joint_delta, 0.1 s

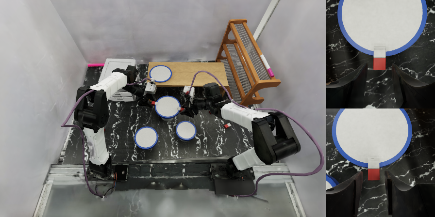R joints 21 87 44 1 -44 -33, 304 -80 112, 25 84 -48, 96 -29 0, 36. L joints -15 117 90 -59 54 85, 350 87 107, -19 -78 -59, -97 23 0, 37. Camera -122 11 846, 51 2 -86, 0 -100 -2

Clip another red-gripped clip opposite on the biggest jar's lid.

R497495498493497497502 L501497502497499504502
